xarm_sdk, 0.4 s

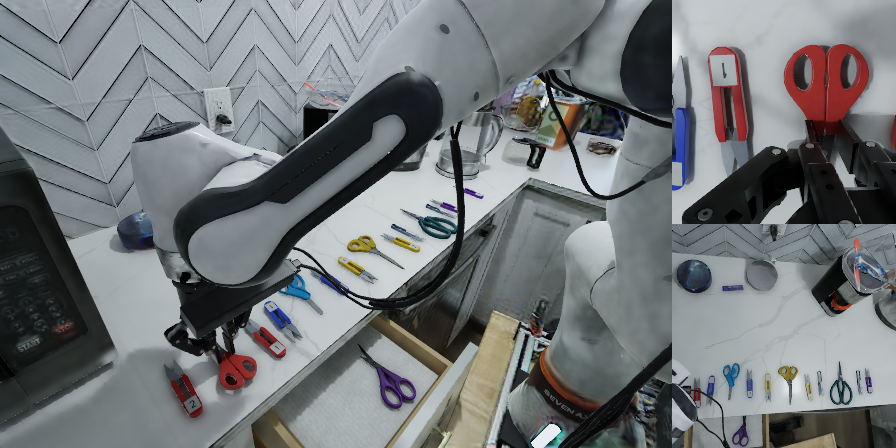R 469 339 25, -8 1 -100, 14 99 0, 21. Camera 152 512 478, 48 -70 -53, -81 -59 5
arm.set_servo_cartesian([469.4, 339.0, 25.3, -179.8, -4.8, 172.2])
arm.set_gripper_position(199)

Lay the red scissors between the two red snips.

arm.set_servo_cartesian([466.8, 338.0, 25.3, -179.8, -5.1, 172.3])
arm.set_gripper_position(3)
